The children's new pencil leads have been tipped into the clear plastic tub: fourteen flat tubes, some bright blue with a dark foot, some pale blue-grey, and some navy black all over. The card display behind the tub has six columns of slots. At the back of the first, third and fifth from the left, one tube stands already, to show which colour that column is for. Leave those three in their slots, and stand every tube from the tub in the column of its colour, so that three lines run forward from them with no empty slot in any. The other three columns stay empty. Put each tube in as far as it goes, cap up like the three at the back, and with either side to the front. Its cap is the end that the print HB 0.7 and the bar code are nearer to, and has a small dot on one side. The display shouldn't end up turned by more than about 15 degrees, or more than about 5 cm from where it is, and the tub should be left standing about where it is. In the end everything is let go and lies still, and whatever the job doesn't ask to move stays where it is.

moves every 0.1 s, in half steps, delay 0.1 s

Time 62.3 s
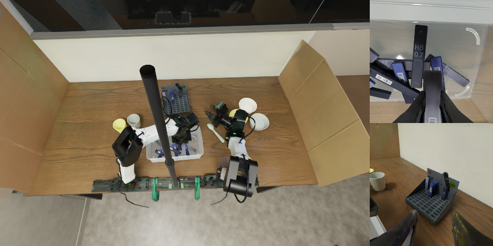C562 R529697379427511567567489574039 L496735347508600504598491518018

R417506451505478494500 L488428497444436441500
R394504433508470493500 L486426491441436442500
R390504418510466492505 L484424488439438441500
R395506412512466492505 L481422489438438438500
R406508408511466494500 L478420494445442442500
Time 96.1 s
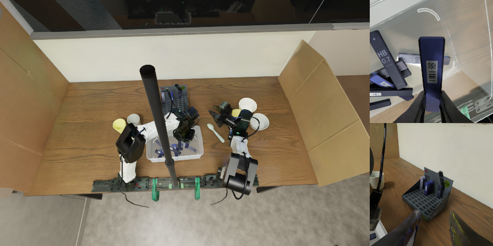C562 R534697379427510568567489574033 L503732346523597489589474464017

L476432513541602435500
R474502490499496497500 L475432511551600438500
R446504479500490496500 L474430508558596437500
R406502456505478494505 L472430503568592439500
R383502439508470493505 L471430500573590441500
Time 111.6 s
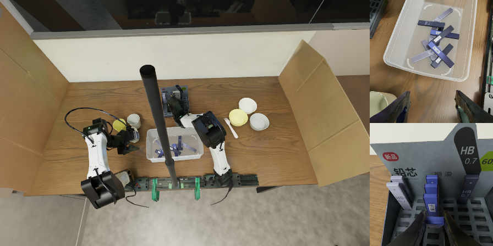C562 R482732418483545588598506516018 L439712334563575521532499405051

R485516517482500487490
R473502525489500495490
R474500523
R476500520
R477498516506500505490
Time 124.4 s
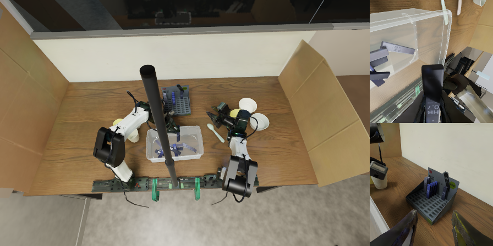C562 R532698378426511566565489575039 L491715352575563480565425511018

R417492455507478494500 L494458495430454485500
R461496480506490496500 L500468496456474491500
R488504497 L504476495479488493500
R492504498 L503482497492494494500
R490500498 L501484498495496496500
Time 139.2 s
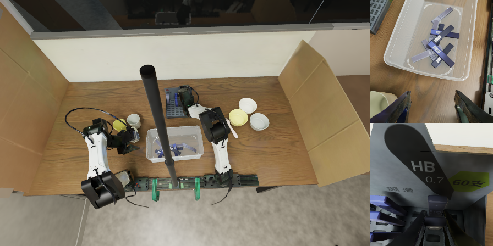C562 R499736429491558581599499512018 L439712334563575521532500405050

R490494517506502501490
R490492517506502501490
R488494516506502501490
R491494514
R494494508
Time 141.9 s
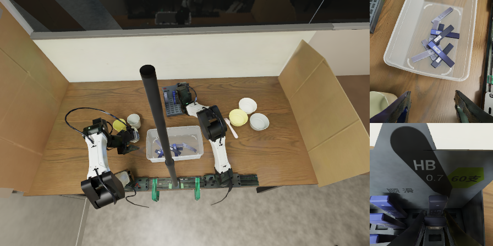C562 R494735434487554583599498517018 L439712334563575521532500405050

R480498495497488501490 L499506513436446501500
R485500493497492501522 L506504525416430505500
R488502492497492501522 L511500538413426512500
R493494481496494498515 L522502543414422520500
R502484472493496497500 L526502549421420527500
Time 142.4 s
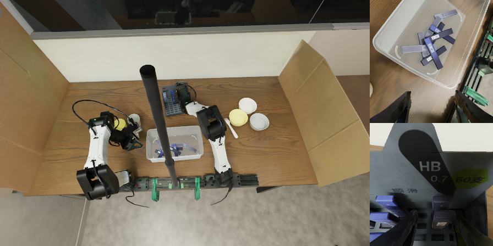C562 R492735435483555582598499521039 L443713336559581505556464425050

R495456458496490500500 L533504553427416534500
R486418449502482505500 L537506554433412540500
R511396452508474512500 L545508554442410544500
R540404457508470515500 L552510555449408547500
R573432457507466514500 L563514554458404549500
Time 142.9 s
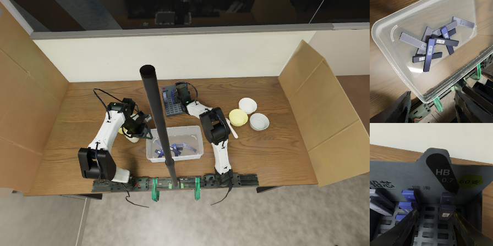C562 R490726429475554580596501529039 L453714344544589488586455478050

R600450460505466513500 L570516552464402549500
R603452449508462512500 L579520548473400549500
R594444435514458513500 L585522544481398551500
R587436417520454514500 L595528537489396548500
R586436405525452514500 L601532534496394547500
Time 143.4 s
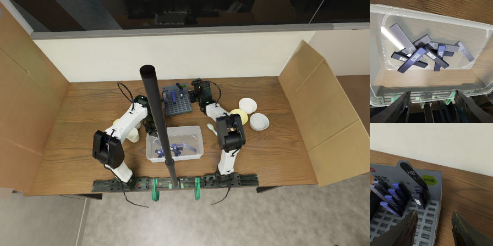C562 R512714424458546578590508544039 L472718349525595483592482534050

R582440386528450511500 L608538524503396541500
R577444372533448511500 L615544518509398537500
R567448355536446508500 L617550508515406529495
R560454343540448505500 L617556504519414522495
R551466338539454502500 L595568495517440517500
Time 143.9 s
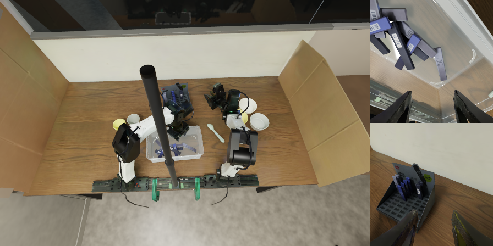C562 R534702406438526575578503563039 L497727348511599490564500577047

R545476342537462502500 L574578492515462511500
R532492369526474501500 L529574494509478513500
R524504396515484500500 L490572489504486520500
R508510431508488502500 L478552496502492519500
R499510455504492502500 L488534503506496511500
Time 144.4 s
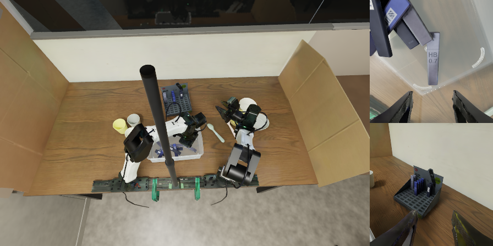C562 R545696384429511570569489571039 L507739344507600494548502588046

R495514469498494504500 L497520507509498509500
R497512474 L498516508509500509500
R498512477 L498514508509500509500
R498512477 L498512508508500506500
R499510484 L501512507506500505500
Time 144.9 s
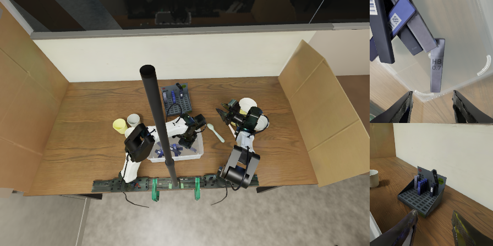C562 R545696381428510568567489573039 L506741344505600495547502588046

R500506491 L498510504505500504500
R500504496 L499508502
hold
hold
hold
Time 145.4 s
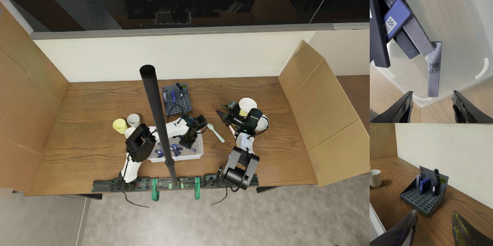C562 R545697380427510568567489574039 L506742345502600498547501588046

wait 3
L524508500496508485500
L549516503493514468500
L538524500489512471500
L512530492486508483500
L489530490485504493500
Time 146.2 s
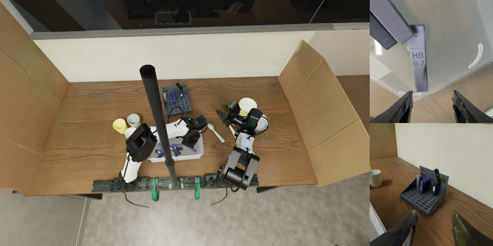C562 R545697380427510568567489574039 L512746345514599498550495586046

L479528497488500497500
L484522501492500498500
L492518503
L495516502
L492516498495502497500
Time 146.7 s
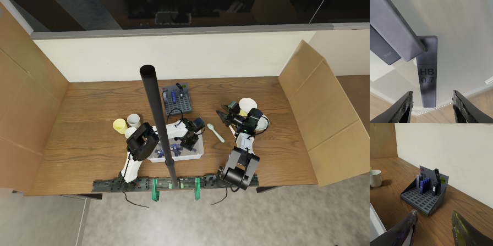C562 R545697380427510568567489574039 L510751344514599494550498587046

L490514498494502499500
L490512498493500501500
L493506501
L495504502
L495504502
L495504502
L495504502
L495504502
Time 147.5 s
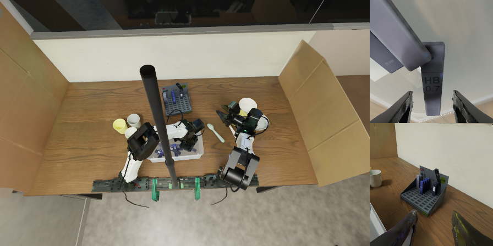C562 R545697380427510568567489574039 L509754343514599492550500587046

L495504502496500498495
L495504502498502499495
L496504500499502502492
L495504497499500502492
L498504499499500502492
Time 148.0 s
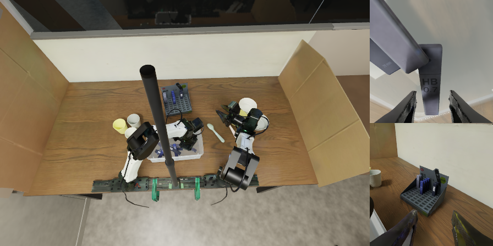C562 R545697380427510568567489574039 L509754344516598491550500586036

L497504497499500502492
L497504497499500502492
L495504496499500502492
L496504494499500502492
L496504494498500504492
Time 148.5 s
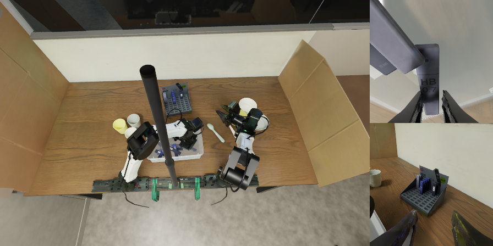C562 R545697380427510568567489573039 L509754345516598491550499587021

L494504493498500504492
L494504493498500504492
L494504493498500504495
L494504493498500504495
L495504496498500504506
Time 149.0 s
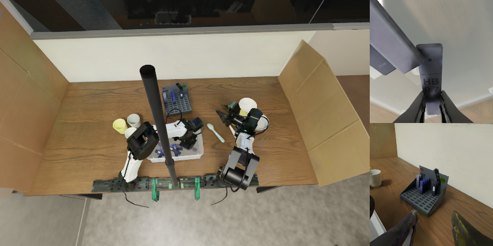C562 R545697380427510568567489573039 L509754345516598491550499587017

L495504497
L498486499500500500500
L501470503501500498500
L487454490496500505500
L476438480492500512500
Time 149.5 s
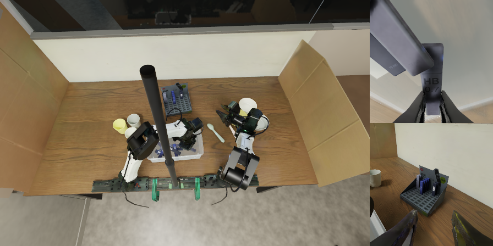C562 R545697380427510568567489573039 L506753343512599488550505587017

L501396489500516496500
L537354511512532475500
L556336532523560447500
L555330543528582429500
L537356539529598428500
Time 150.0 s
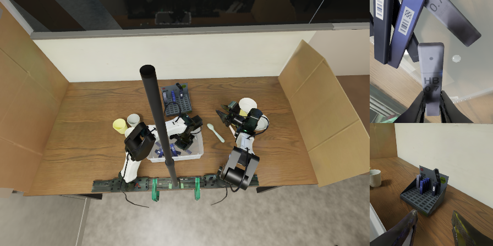C562 R545697380427510568567489573039 L501741338505598480563513576017

L517382539530602430500
L508402535535604435500
L504412529539606434500
L501420522543606436500
L500424524547606436500
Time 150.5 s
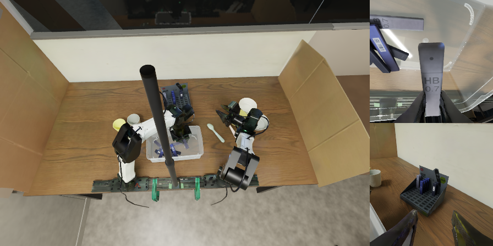C562 R545697380427510568567489573039 L500728343525595479594481529017

L500426524554604435500
L500426524559602435500
L499424522563600436500
L499424522567598436500
R473502496501496498500 L496426522571596436500
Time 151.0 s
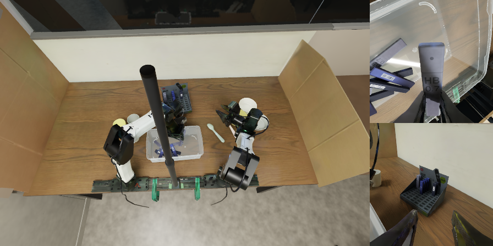C562 R545697380427510568567489573039 L495725346541589479583454468017

R448504493500494496500 L494426522576594436500
R407502477503486493500 L495424520580592438500
R380500464506480492500 L496422518583590439500
R371502449505476494500 L496422518589586440500
R377504443505476494500 L493422519591584441500
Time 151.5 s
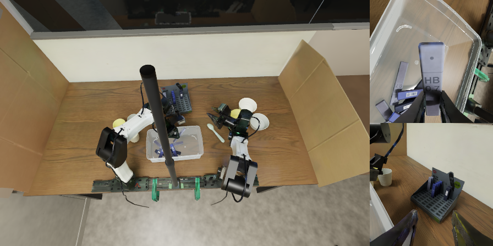C562 R529697374421511561559485579039 L490721349556581481538455419017

R383506433504476495505 L492422516595582443500
R387508426503474497505 L492422516599580444500
R428508451501484498500 L501428512577558457500
R467506480 L509434509555538466500
R491504500 L514440509539522474500
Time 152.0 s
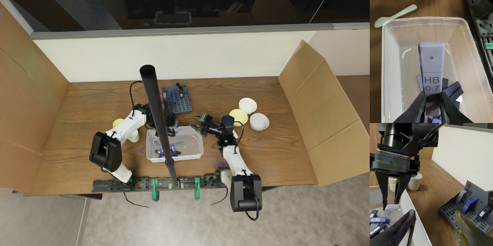C562 R508698361412511545542478588043 L486718350568572485491488401017

R494504499 L514444509530512479500
R493504497 L513444510524508480500
R491502496 L511442510522504481500
R493502497 L509450509517502486500
R496500498 L507466508511502490500
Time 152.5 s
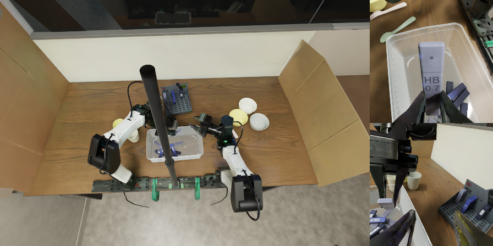C562 R507698361412512546543479588043 L487714350572568488484500401017

L506482507504500495500
L503490508
L503492508
L501494507
L500498504
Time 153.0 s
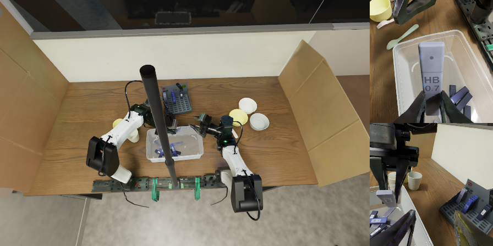C562 R507698361412512546543480588043 L488711351574566490483504401017

hold
hold
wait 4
R468504465504490500500 L490500502518510495500
R437506431506478501500 L479496503535522487500
R435506417506474501500 L474496499537524486500
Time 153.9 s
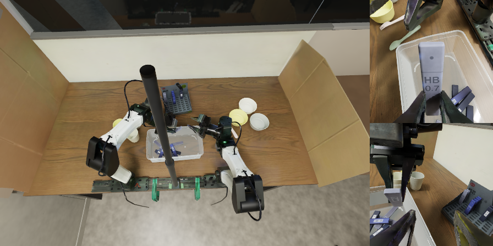C562 R503699357410512542539480590043 L487710353575566492483508402017

R450500428508478502500 L475500488534522489500
R474500461505490503500 L488504483521518492500
R491502487 L494506484511512496500
L499508484505508498500
L499508484501506498500
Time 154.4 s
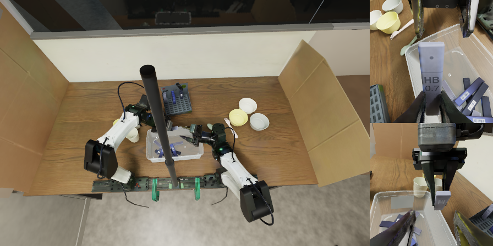C562 R495700346405510530527477594043 L484708354578563496475524406017

L497510483
L499508484
L497506488
L499502493
L500502496
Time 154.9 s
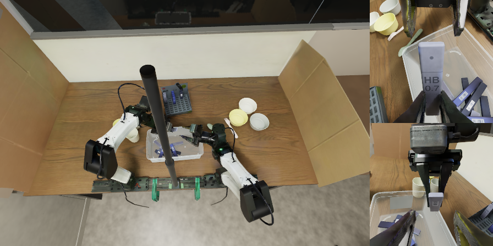C562 R495700346405510531528477593043 L483709353578562494473525407017

hold
hold
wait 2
R490486508507500503500
R479474517515502509500
R469494519506500507500
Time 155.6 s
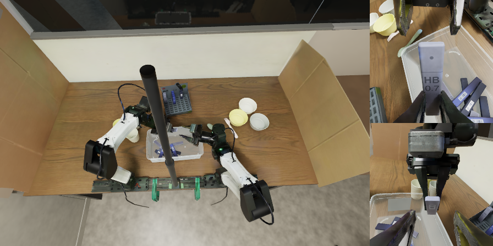C562 R494697347405506531528472592043 L483710352578562494473525407017

R466520515493500501500
R470528513486500496500
R473520510490500498500
R479510508
R481504507496498498500
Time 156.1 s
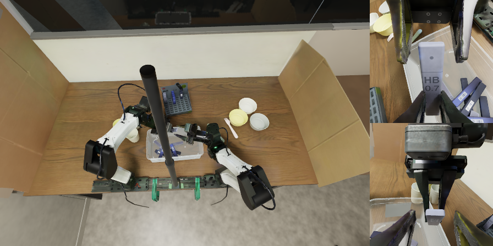C562 R487700348404506528526474593043 L483710352578562494473525407017

R490500507
R495494506
R495490506
R495490506
R495490506
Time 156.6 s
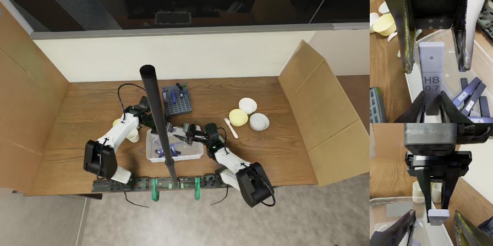C562 R486702348404507528525476594043 L483710352578562494473525407017

R495488506
R496488505504500502491
R499492502502500501491
R499496502502500501482
R499496502502500501482
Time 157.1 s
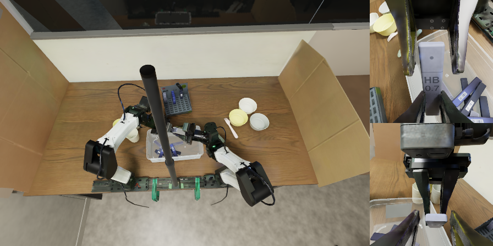C562 R486701349404507528525476594031 L483710352578562494473525407017

R500498500502502501482
R500498500502500501486
R500498500502500501487
R500498500502500501492
R500498500500500500492
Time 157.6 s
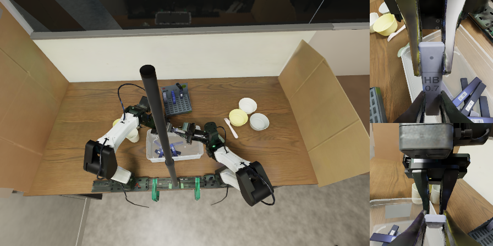C562 R486701349404507528525476594018 L483710352578562494473525407017

R500498500500500500492
hold
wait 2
L500500500500500500523
L500500500500500500523
L500500500500500500512
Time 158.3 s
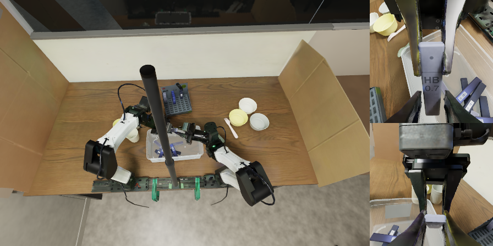C562 R486701349404507528525476594018 L483710352578562494473525407033

hold
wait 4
L485492491497502503500
L466486482493504506500
L438482491495492506500
R503500503 L420478507503482508500
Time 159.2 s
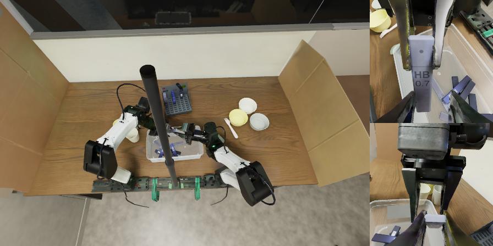C562 R485700348404507526524476594018 L480710349576564490473517405039

R505504551485526500490 L401486500499472511505
R506506591469544501490 L390496486495466515505
R499510630457558502490 L383514463488458516506
R495516648452564504490 L379522448483454518500
R491524652453566507490 L387524439481452518506
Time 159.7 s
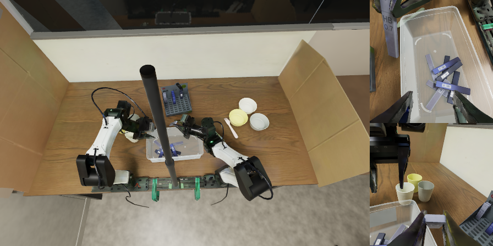C562 R485700362411512544543487590018 L458708345573568504498508400047

R491528652455566508490 L398524439483452517500
R493538644458566509490 L422524450490460513500
R493542638463566509490 L440522463493468510500
R495550625467564509490 L466516478497482507500
R498554618469562510490 L484510486497494505500
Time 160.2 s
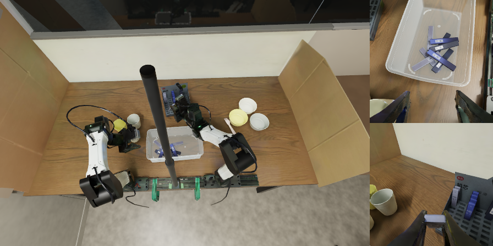C562 R481704391434525571575508566018 L441711336565573521531500405051

R499558607473558510490 L493506490
R496562599478556510490 L494506493
R491564586483550508490 L496506494
R489568576486544507490 L496506494
R480568566489532504490 L496504494
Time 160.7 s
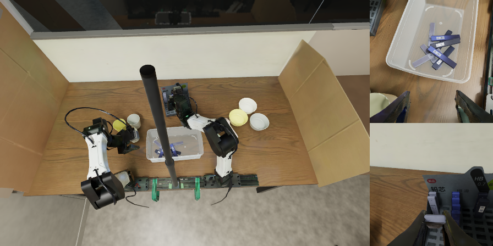C562 R478713413461533586592518535018 L440712335563574522532501405051

R473566558492520503490 L497504497
R474560543493512501490
R477556531494506499490
R482550516
R482548505
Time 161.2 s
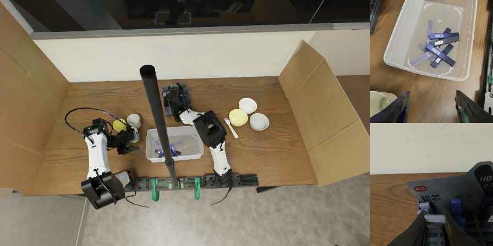C562 R475721424471534589595520523018 L439712334563575521532500405051

R481548498
R478546496
R478544494
R482544492
R485542491
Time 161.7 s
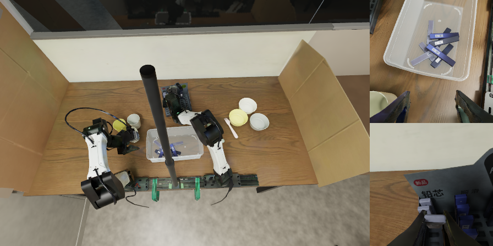C562 R472725424471535589595520523018 L439712334563575521532500405051

R487544490
R492546490
R494548489494498499490
R496548489495498497490
R497548488493498497490
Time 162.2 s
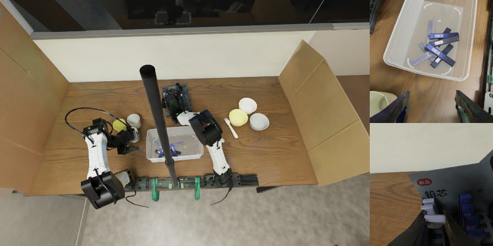C562 R471725424471533590595521523018 L439712334563575521532500405051

R497552488491498496490
R497552488491498496490
R497552488491498496490
R497546488493498497490
R499530488
